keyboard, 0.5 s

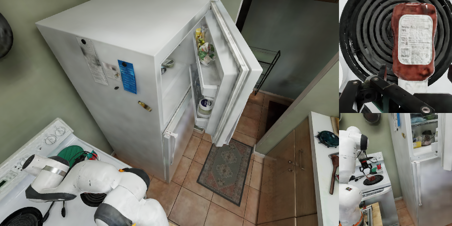R -498 988 266, 34 94 -2, 0 -2 -100, 88. Camera 1056, 0 77 64, 100 -1 0

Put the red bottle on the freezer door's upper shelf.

> d4 f34 x4
